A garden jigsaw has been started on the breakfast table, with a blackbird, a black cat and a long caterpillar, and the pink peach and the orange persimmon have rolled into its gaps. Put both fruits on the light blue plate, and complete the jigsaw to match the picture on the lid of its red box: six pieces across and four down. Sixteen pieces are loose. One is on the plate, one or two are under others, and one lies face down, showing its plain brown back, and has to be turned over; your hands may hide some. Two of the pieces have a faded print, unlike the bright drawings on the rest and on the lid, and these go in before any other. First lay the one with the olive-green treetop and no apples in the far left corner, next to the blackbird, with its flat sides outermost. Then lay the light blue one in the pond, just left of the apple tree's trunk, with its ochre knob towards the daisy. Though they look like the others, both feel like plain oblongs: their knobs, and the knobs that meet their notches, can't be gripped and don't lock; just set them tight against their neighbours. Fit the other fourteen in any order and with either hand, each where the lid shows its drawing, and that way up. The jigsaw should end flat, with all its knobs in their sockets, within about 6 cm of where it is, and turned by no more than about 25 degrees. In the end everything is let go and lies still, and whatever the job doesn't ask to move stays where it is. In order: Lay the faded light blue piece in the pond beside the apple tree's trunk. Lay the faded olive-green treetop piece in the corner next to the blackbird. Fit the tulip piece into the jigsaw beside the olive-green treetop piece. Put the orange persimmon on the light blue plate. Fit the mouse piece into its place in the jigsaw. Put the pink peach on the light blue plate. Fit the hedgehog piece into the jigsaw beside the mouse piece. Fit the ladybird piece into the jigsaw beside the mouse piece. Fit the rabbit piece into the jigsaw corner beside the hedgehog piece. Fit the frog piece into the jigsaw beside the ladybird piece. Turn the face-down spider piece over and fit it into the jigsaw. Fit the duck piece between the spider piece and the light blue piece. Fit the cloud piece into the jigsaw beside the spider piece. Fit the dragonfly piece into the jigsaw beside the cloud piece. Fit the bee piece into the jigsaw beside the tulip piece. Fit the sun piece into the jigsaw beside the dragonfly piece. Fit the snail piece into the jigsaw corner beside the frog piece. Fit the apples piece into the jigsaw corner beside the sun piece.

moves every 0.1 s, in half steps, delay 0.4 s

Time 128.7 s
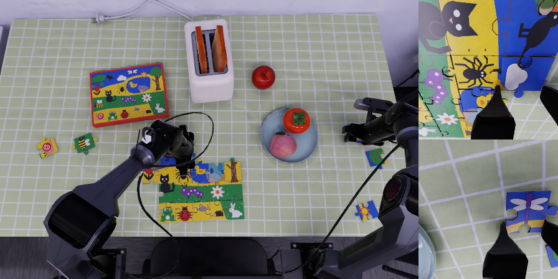C576 R617712305500600501598500482049 L487710292520598501494501600056

hold
hold
hold
L499500502
hold
L498498504
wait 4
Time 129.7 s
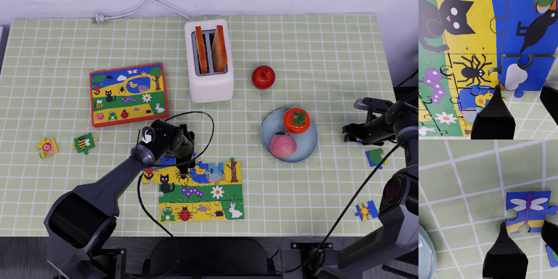C576 R617712305500600501598500482049 L488710293520598501494500600056

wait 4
L498502499
hold
R500500500500502500504
R500500500500502500490
hold
R500500500500500500504
hold
hold
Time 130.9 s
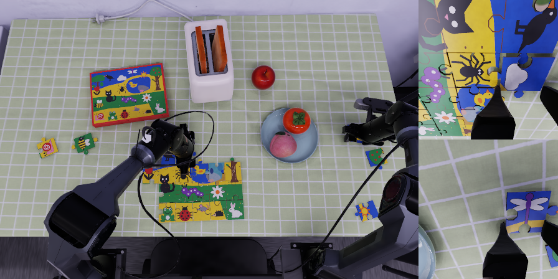C576 R617712305500600501598500482049 L488710293520598501494500600056

hold
hold
hold
hold
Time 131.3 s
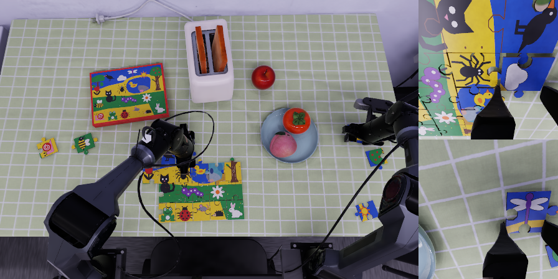C576 R617712305500600501598500482049 L488710293520598501495500600056

hold
L499500497
L498500499
L498500499
hold
L498500499
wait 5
L500496500
L500494500
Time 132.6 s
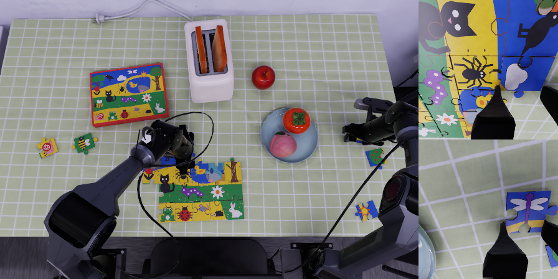C576 R617712305500600501598500482049 L487710292520598501495501600056

L500494500
L502496501
hold
L501498503
L501498503
hold
hold
L503498503
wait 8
L498502499500500500514
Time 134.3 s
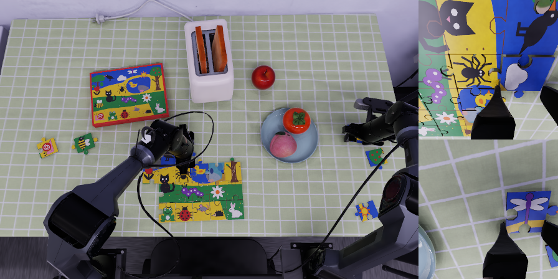C576 R617712305500600501598500482049 L487710293520598501495500600056

L498502499500500500509
hold
hold
hold
hold
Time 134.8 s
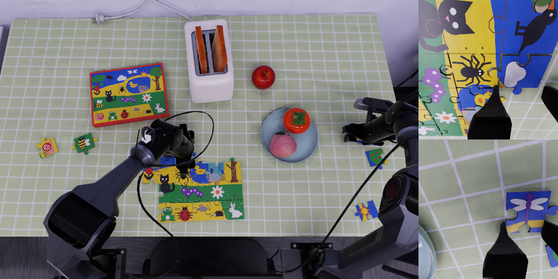C576 R617712305500600501598500482049 L488710293520598501495500600063

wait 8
R495484496 L497482501500504500504
R492468490500502500500 L493466501502508501500
R470456464500506500500 L474462504505526502500
R454448442502510501500 L455464506509544504500
R425460409502514501500 L429476512515568507500
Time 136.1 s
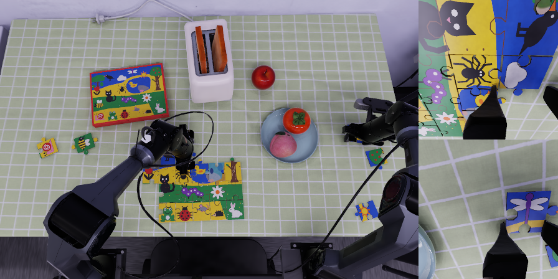C576 R617712305500600501598500482049 L487710293520598501495500600065

R406476392503516499500 L408488509517586510500
R389488391503512499500 L395496505517596512500
R385492400507506499500 L392498506517598512500
R378492410507494499500 L394498507515598511500
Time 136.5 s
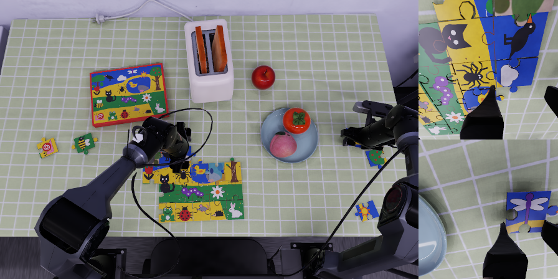C576 R612707298499600499598500479049 L483705293520598501509497600068

R373492416507486499500 L394498507515598511500
R363492429507474499500 L394496507515598511500
R356494439507464499500 L394496507513596510500
R351494456507456499500 L394496507513596510500
